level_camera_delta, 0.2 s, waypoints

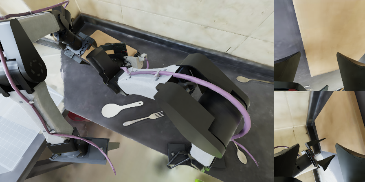R -131 437 371, 2 38 92, 11 92 -38, 87. L -259 519 423, 11 96 24, 56 -26 79, 86. Camera 548, -3 92 39, 100 4 0

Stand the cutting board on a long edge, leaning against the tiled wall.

R500500500 L524507520501501498501
